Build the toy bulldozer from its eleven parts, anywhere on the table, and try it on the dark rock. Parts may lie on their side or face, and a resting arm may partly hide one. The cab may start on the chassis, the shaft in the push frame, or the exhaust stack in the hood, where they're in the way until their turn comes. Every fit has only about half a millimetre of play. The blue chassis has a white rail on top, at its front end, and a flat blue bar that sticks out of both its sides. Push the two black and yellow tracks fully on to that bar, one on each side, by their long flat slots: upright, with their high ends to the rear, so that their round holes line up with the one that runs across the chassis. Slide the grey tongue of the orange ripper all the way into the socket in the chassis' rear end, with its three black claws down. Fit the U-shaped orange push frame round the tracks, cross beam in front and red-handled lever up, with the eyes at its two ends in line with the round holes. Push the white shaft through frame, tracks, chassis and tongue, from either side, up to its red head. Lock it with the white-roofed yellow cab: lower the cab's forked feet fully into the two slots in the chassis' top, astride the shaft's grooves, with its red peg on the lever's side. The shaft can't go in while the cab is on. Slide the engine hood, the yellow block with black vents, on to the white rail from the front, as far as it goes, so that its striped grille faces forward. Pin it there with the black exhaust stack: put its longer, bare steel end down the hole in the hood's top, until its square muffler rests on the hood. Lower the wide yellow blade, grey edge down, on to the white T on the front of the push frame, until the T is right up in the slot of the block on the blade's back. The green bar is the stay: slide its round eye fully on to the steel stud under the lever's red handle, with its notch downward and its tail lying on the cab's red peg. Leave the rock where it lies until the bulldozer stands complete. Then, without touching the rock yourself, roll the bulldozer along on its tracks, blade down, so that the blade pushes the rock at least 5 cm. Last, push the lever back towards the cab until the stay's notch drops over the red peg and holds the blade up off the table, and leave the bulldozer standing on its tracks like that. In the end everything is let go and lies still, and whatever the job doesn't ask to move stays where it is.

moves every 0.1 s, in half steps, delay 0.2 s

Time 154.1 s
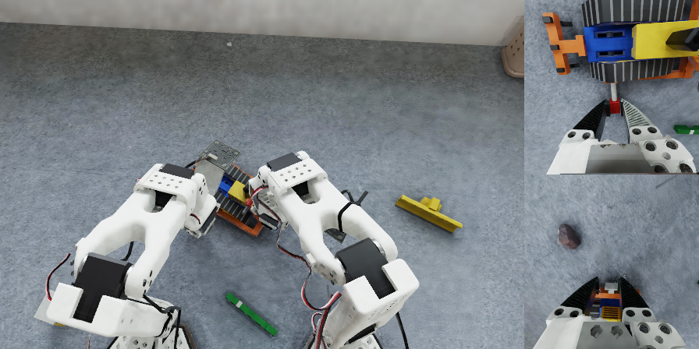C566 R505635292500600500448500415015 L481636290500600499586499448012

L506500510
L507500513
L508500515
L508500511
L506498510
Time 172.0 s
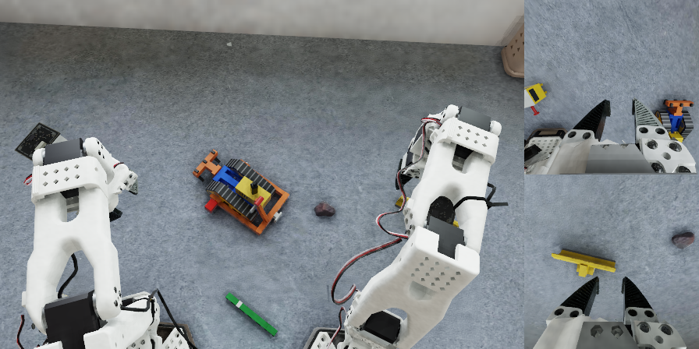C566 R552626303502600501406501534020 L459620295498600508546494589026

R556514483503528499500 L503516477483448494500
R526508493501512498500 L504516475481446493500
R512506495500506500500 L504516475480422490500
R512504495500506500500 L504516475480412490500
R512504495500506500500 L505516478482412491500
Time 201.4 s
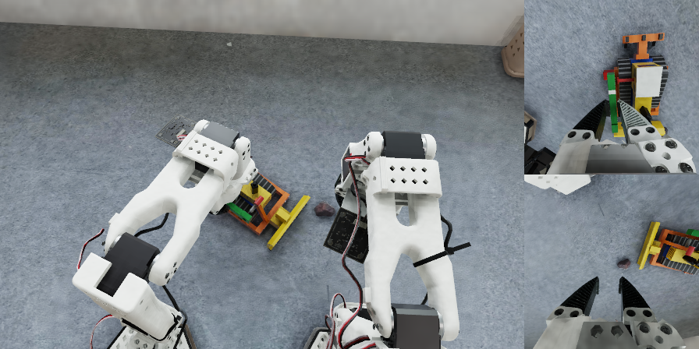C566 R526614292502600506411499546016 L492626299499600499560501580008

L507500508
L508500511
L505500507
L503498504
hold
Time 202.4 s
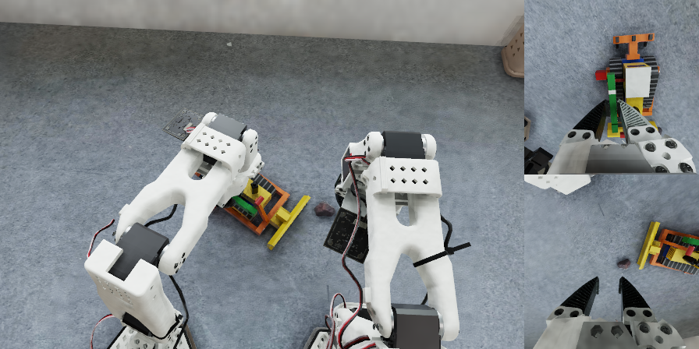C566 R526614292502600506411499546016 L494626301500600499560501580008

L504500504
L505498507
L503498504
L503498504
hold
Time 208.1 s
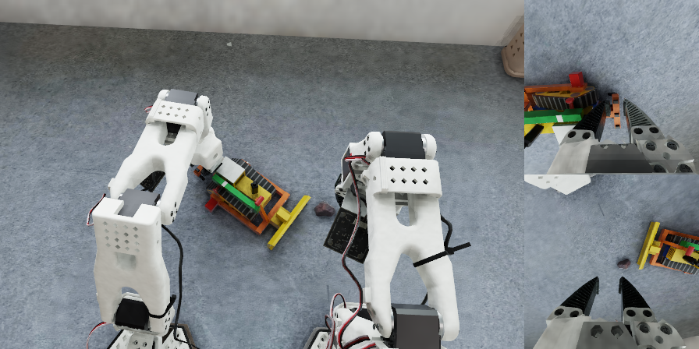C566 R526614292502600506411499546016 L478634314500600499421500561015

L500498500500502500485
L500498500500502500493
L502500501500502500494
L502498501502502501494
L502500501500502500494
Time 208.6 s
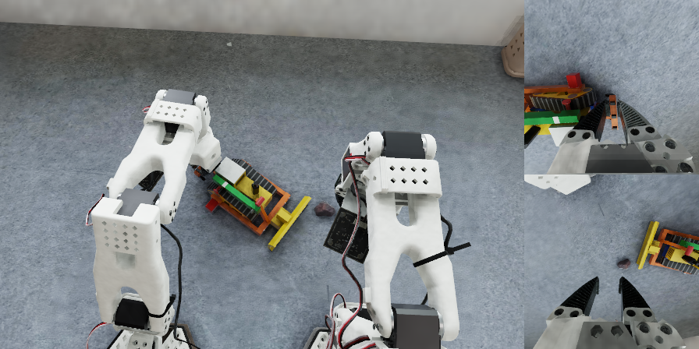C566 R526614292502600506411499546016 L477634314500600499421500561007

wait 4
L504498493503492499494
L508498484503484499494
L506500479500480500494
L506502479500482500494
L509502478500482500494
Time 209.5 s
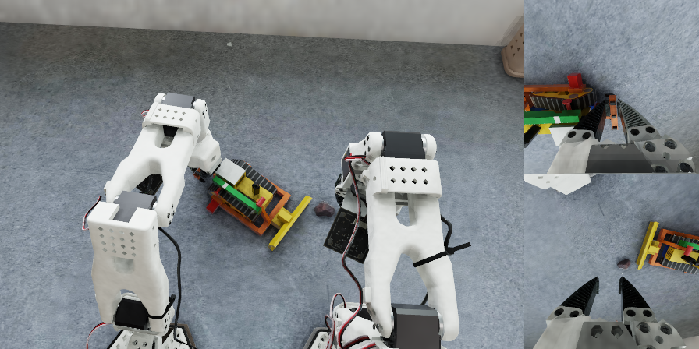C566 R526614292502600506411499546016 L477634312500600500416500554007

L509502478500482500494
L509502478500482500494
L509502478498482499494
L511502479498482499494
L511502479498482499494
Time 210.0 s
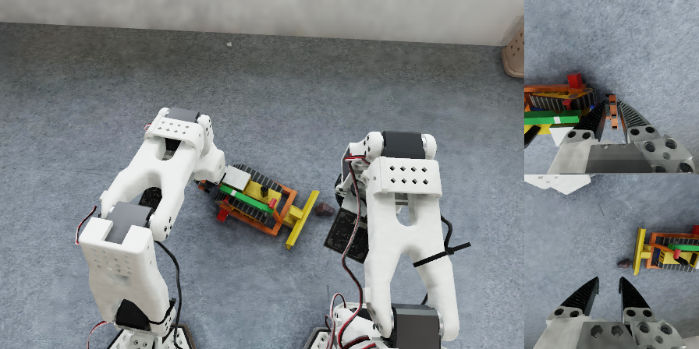C566 R526614292502600506411499546016 L479634307500600500408500539007

L521500481500490500494
L530502484
L536502487
L535502488
L533500488
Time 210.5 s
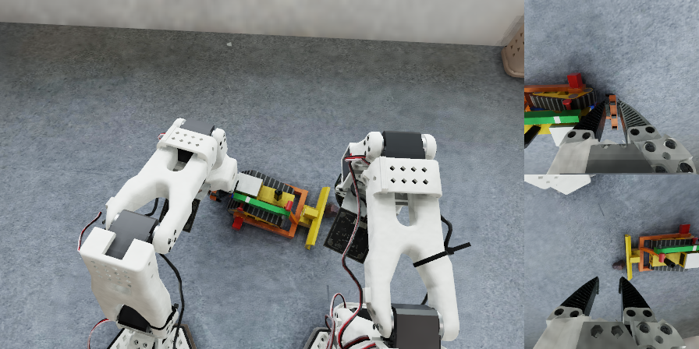C566 R526614292502600506411499546016 L484634304500600500405500532007

L535498484497500501494
L535498484
L536500487
L532500489
L530500490
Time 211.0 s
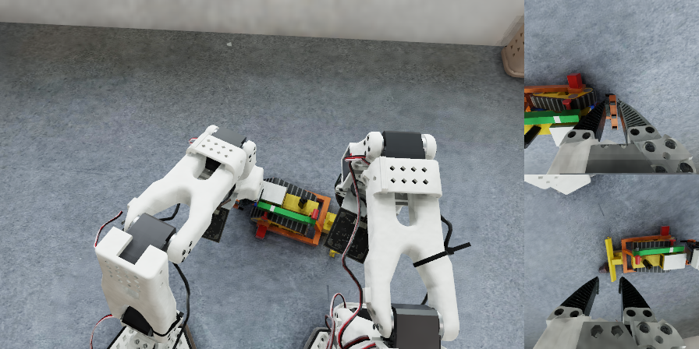C566 R526614292502600506411499546016 L492634301500600499405500532007

L522500491
L513498496
L505500498
L497498501503500499494
L492498503
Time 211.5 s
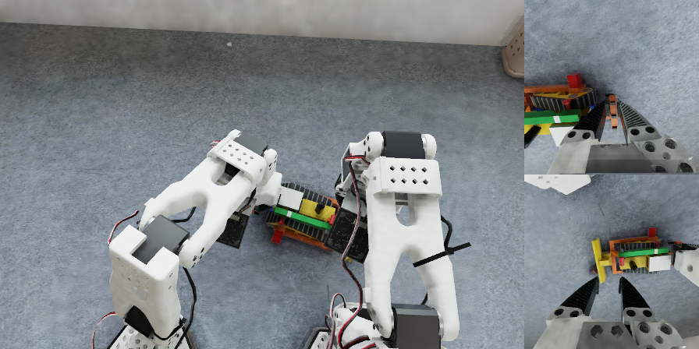C566 R526614292502600506411499546016 L496634299500600500405500532007

L488498505
L492500503
L487500503
L485500504
L485500504
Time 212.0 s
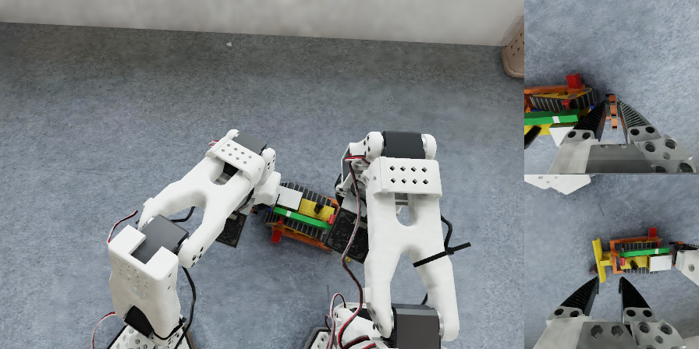C566 R526614292502600506411499546016 L495634300500600500406500534007

L491500500
L496500500
hold
L496502498
hold
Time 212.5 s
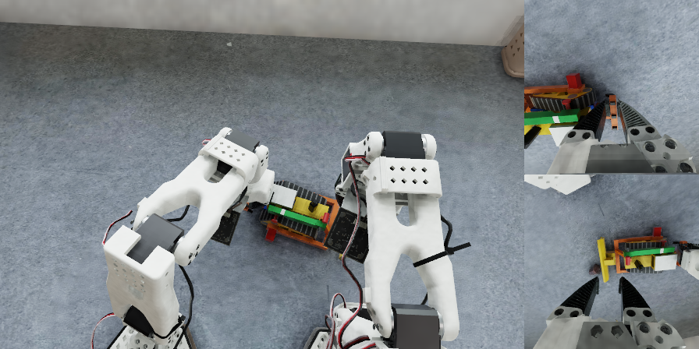C566 R526614292502600506411499546016 L494634300500600500406500534007

hold
hold
hold
hold
hold
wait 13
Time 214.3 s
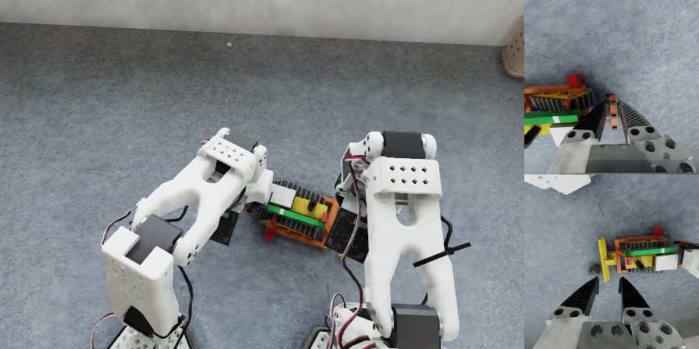C566 R526614292502600506411499546016 L493634300500600500406500533007

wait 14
R500502500496548503500
R500500500498594504500
R498502499498608504500
R495504497498606504500
R496502496498606504500
R493504496498604504500
R495504497498604504500
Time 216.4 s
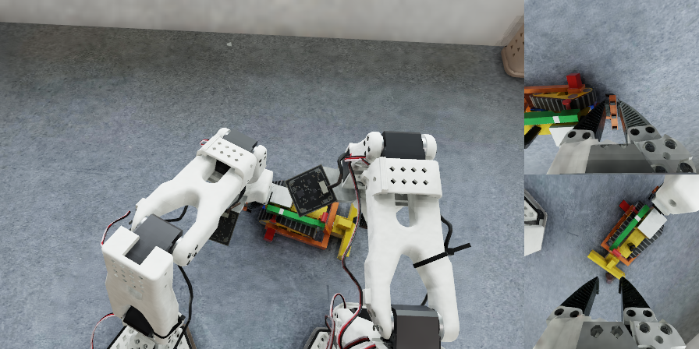C566 R528613293503600505490496599016 L493634300500600500406500533007

R495502497500604504500
R494502499500604504500
R495502502503604504500
R495504502502604505500
R494504504500606504500
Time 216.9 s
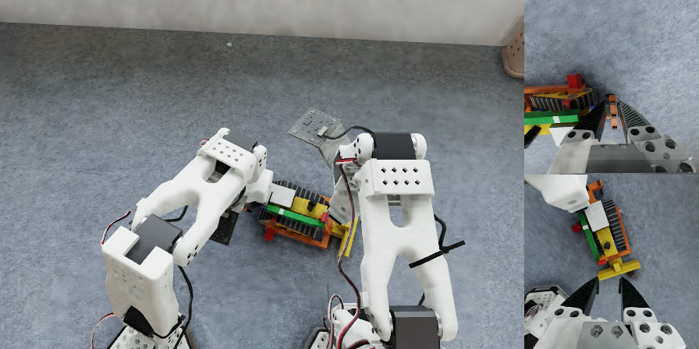C566 R528613291502600503580497560016 L493634300500600500406500533007

R496502503500606504500
R496502503500606504500
R491512500498562504500
R487518495497518501500
R486520493496504500500
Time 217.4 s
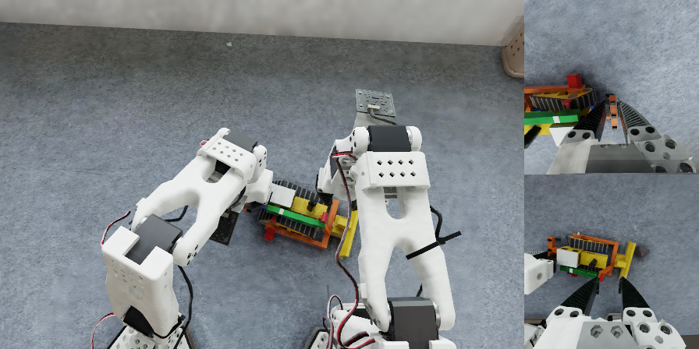C566 R527614291500600503597500475016 L493634300500600500406500533007

R487516494496504500500
R487514494496504500500
R487516494496504500500
R487516494496504500500
R489512495
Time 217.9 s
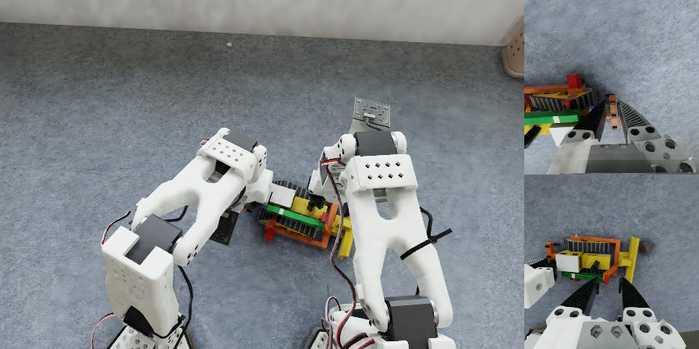C566 R525617290500600500595500469016 L493634300500600500406500533007

R493508496
R496506498
R496504500
R496504500
R496504498
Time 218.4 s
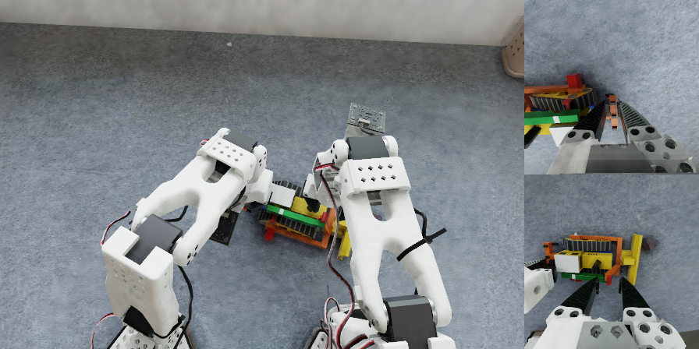C566 R524618289500600499595500468016 L493634300500600500406500533007

R496502498
hold
hold
hold
hold
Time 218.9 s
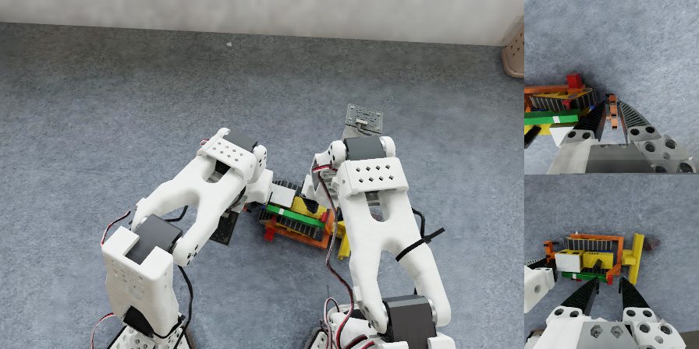C566 R524619289500600499595500469016 L493634300500600500406500533007

R500508500
R500514500498502499500
R499516497
R501516498
R501512498
R501508498
R505504498500500500495
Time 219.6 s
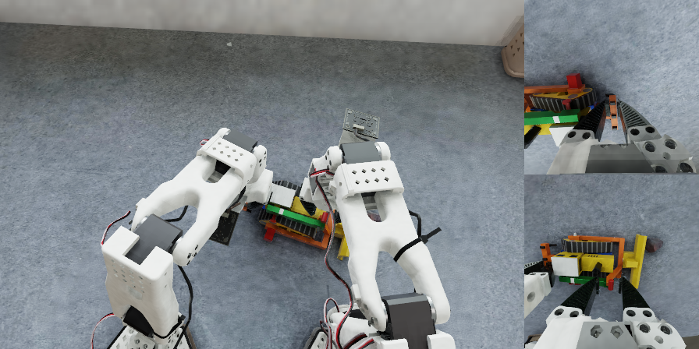C566 R524622290500600499595500468016 L493634300500600500406500533007

R508500497500498500495
R507498499500500500494
R504498500500500500495
R504500500500500500495
R504500500500500500495
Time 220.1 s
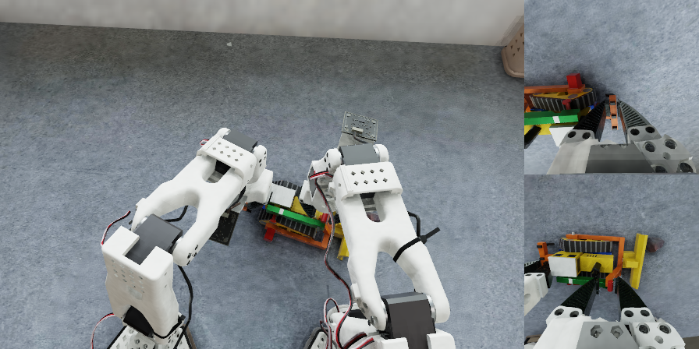C566 R524622289500600499595499469010 L493634300500600500406500533007

R504498502500500500495
R504498500500502500495
R498496499500502500507
R493492501
R487488504
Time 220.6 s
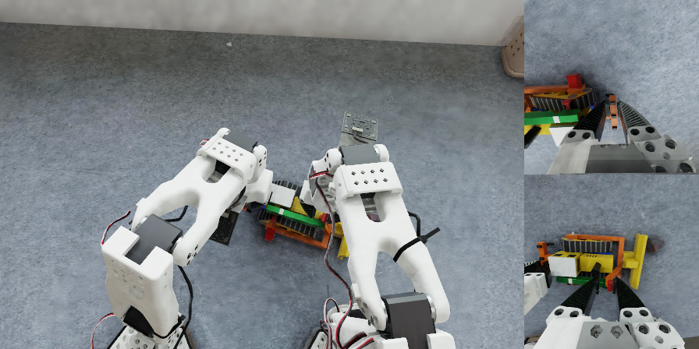C566 R524622289500600499595499469009 L493634300500600500406500533007

R484484505
R481482506
R480484508
R479486507
R478486509
